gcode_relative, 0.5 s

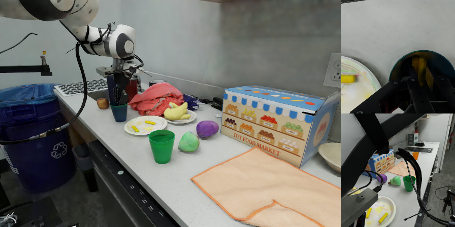R 543 411 57, -21 5 -98, 21 98 1, 21. Camera 163 -340 351, 63 68 -37, 73 -69 -2

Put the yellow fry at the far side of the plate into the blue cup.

G91 G1 X3.3 Y-7.2 Z53.5 A0.2 B0.0 C-0.6 S20.7
